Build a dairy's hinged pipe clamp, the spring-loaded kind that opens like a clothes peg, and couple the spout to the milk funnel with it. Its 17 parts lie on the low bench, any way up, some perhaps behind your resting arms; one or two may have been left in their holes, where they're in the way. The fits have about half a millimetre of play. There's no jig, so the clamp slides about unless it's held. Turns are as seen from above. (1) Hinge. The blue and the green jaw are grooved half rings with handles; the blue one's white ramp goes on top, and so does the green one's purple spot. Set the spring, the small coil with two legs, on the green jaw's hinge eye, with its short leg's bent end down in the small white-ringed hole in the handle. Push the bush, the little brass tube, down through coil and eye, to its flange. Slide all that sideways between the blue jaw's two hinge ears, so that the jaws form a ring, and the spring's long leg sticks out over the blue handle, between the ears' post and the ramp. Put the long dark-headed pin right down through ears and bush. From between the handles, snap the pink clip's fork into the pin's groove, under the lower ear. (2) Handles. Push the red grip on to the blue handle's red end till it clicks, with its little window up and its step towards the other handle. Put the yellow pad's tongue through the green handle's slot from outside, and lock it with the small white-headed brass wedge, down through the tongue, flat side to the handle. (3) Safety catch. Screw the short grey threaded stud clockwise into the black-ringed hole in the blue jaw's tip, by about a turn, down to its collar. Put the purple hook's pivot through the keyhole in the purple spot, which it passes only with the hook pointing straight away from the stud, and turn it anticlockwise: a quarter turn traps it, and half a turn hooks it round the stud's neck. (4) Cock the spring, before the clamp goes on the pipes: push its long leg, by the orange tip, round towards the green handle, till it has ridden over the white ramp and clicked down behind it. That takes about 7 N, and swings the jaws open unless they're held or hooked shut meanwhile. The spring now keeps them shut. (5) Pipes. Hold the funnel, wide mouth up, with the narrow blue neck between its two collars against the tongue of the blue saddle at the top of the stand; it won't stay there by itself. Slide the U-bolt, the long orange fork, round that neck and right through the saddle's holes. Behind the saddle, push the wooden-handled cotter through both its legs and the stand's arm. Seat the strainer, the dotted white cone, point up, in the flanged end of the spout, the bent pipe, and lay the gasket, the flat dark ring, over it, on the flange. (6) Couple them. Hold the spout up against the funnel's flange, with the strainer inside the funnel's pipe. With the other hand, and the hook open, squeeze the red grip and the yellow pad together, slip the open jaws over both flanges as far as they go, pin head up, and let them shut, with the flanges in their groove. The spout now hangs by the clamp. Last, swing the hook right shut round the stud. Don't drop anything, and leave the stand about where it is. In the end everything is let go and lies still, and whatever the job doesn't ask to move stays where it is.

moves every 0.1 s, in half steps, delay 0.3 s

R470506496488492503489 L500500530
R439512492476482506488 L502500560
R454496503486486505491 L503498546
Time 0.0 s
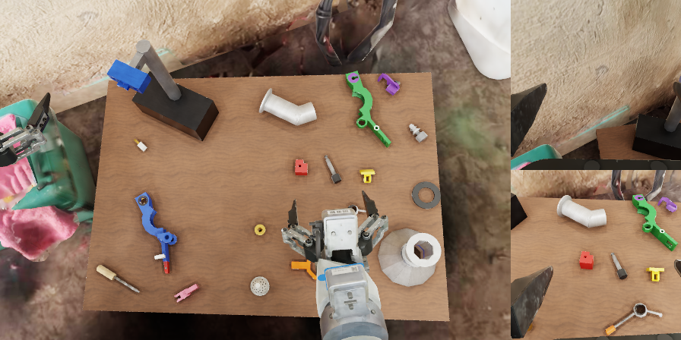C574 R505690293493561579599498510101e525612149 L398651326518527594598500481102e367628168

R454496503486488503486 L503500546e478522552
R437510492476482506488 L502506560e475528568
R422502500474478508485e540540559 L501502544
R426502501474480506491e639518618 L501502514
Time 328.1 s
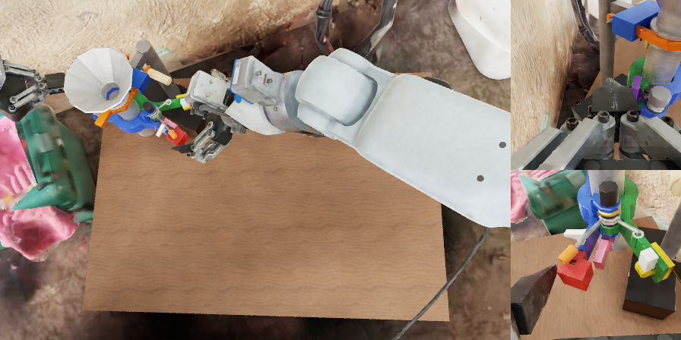C574 R445682323421559515520502598096e567599256 L414669335587538531533501406000e317598239

L498508496
L498508496
L498508496
L498508496
L500506496
hold
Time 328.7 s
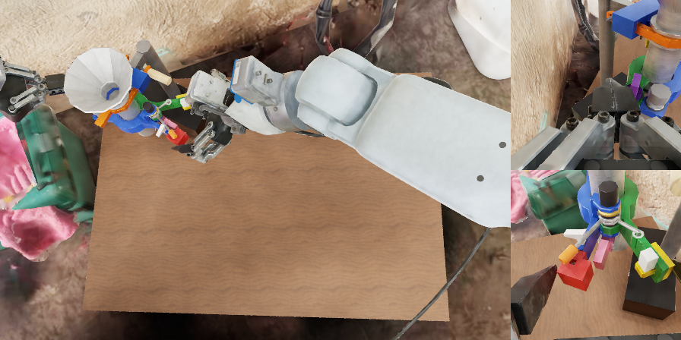C574 R445682323421559515520502598096e567599256 L413670335587538531533500406000e317598239

hold
hold
hold
L502512500500502500500
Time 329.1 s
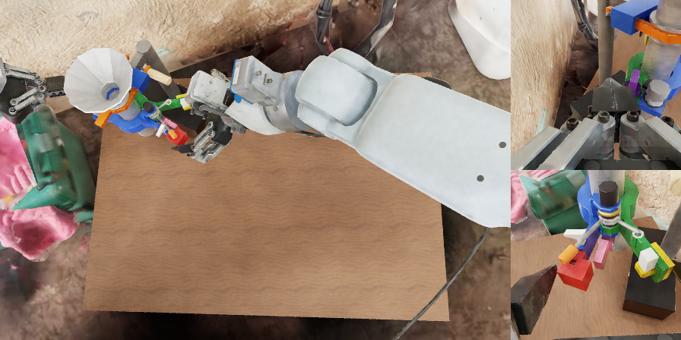C574 R445682323421559515520502598096e567599256 L414671334587538530533499406000e318599239

L502522500502504500500
L500528500
L498528502502502502500
L496518494
L489506489
L487500487
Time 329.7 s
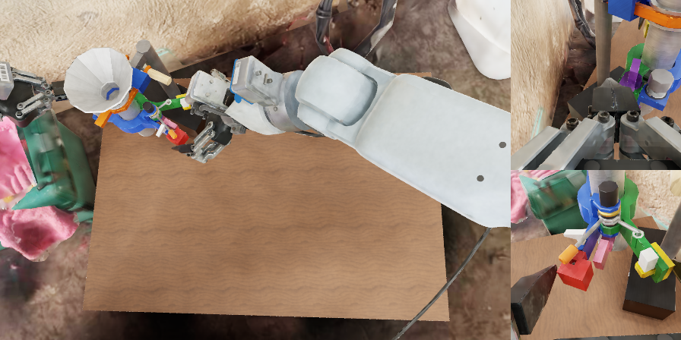C574 R445682323421559515520502598096e567599256 L414676334588538529531501405000e319600240

L491500485
L495498482
L495498482
L499498482
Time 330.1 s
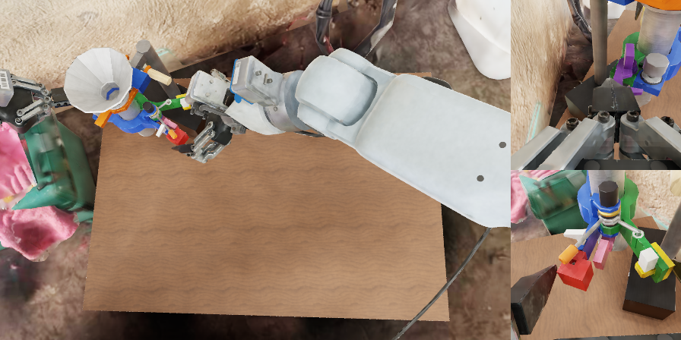C574 R445682323421559515520502598096e567599256 L412677332588539528531501405000e319600239

L503500482
L505500482
L505498484
L503498490
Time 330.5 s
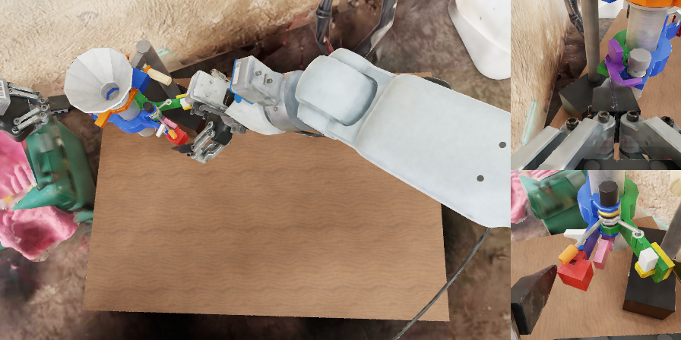C574 R445682323421559515520502598096e567599256 L412677328588539529531501405000e317599237

L504498494
L504498496
L506498494
L506500494
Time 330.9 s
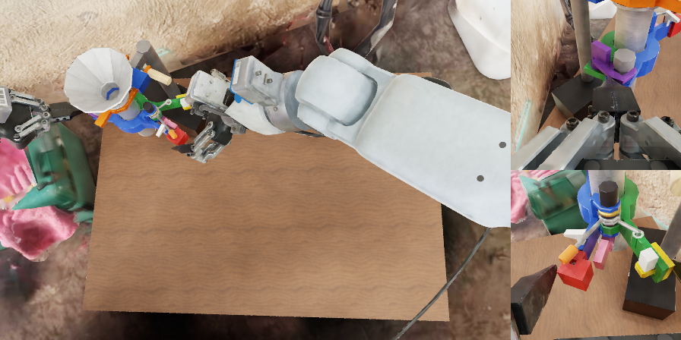C574 R445682323421559515520502598096e567599256 L413677326588538528531501405000e317598236

L505500492
L505500492
L506498494
L504498496
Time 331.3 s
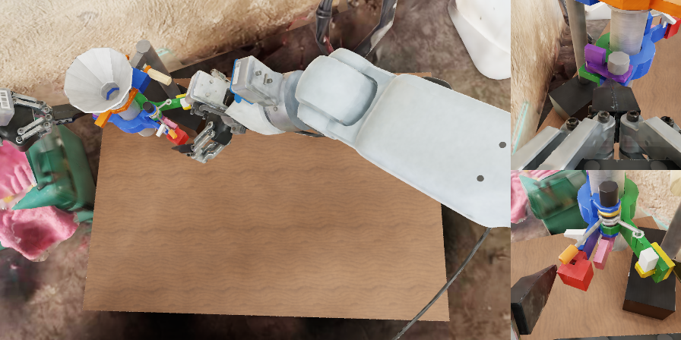C574 R445682323421559515520502598096e567599256 L414677325588538529531501405000e316598236

hold
hold
hold
hold
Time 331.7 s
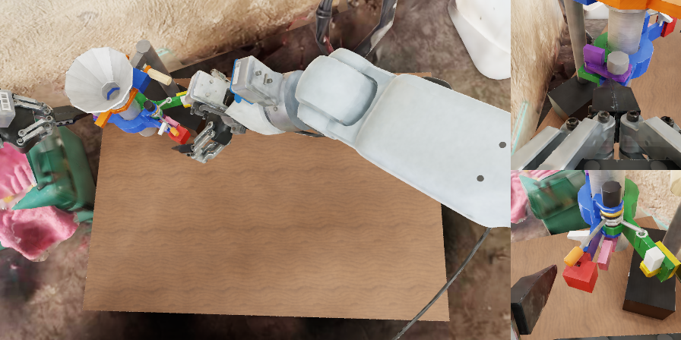C574 R445682323421559515520502598096e568598255 L414677324588539529531501405000e316597235

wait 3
R514488497500500500505 L486498499500500498514
R530478494500500500505 L472496500500500498506
R540470495 L456502495498500502523
R538466495 L447504494500498502519
R528472498 L454504495500498502515
R520476497 L464506497500498502529
R518480497 L472502500500498500525
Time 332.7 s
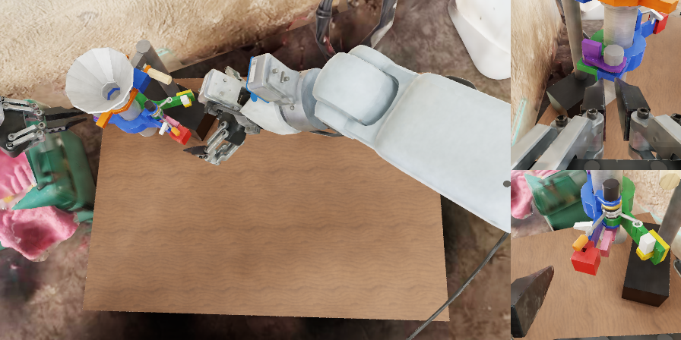C574 R453678321421560515520502598101e571595252 L409676322588538528530500405022e315595234

R516482499 L474502500500498500517
R512484501 L476502502
R510486499 L478502502
R510486499 L480502501
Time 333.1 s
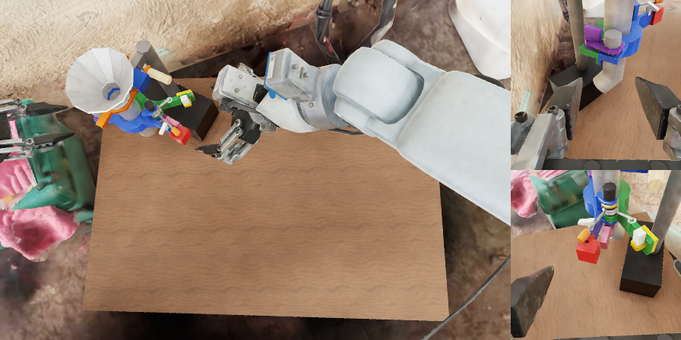C574 R457674320421560515520502598101e574591249 L404677320588538528530500405049e314593232

R510486499 L480502501
R510486501 L480502501
R506490502 L484502503
R502494502 L488502505
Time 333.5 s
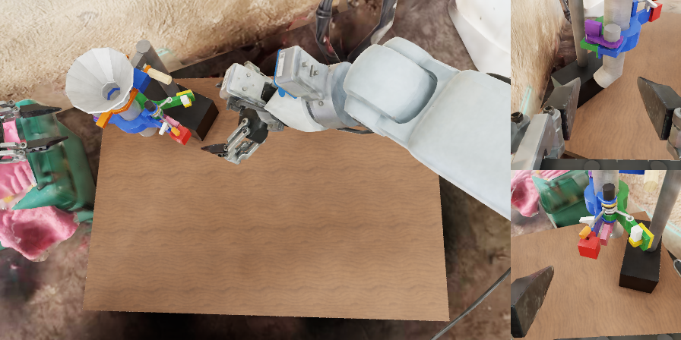C574 R459672320421560515520502598101e576590247 L402677320588538528530500405050e313592232

R498496502 L490500507
R498496502 L492500507
R498496502 L494500504
R498496502 L494500504
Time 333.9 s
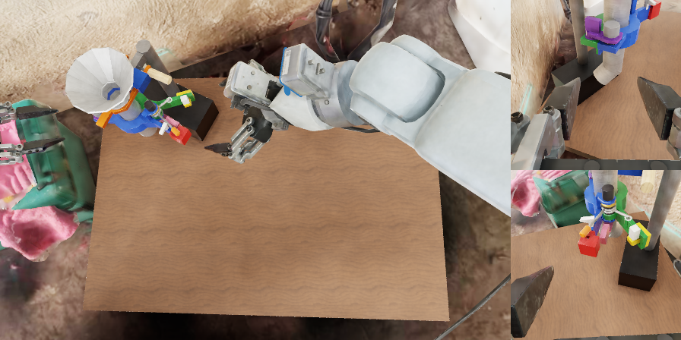C574 R461672319421560515520502598101e576589246 L400677320588538528530500405050e313592232

R498496502 L496500504
R498496502 L496500504
L496500504
L496500504
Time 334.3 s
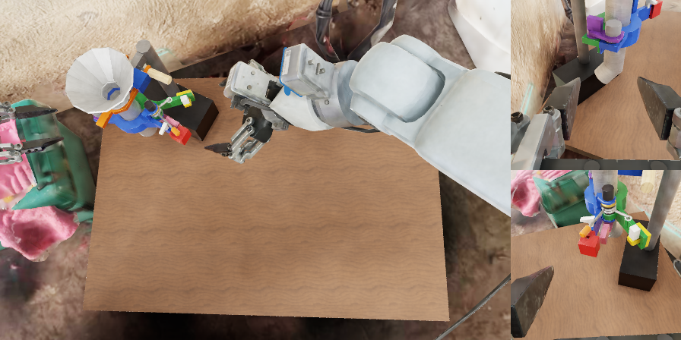C574 R460671320421560515520502598101e576589246 L400677320588538528531500405050e313592232

L496500504
L496500502
hold
hold
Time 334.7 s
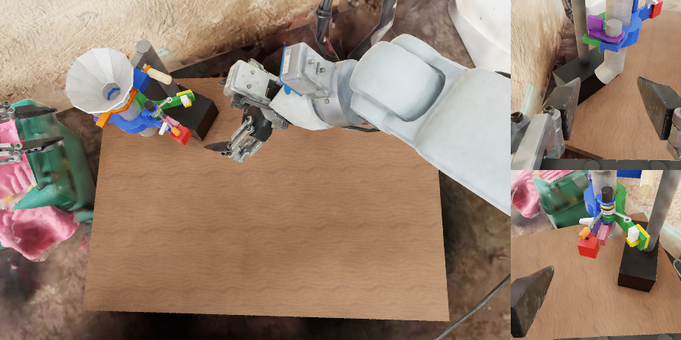C574 R460671320421560515520502598101e576589246 L400677320588538528531500405050e313592232

hold
hold
hold
hold
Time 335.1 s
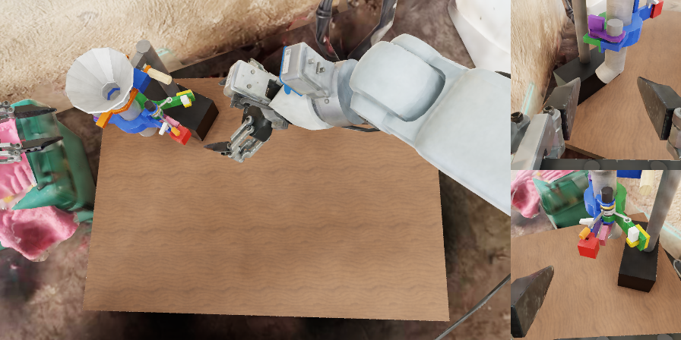C574 R460671320421560515520502598101e576589246 L400677320588538529531500405050e313592232

done
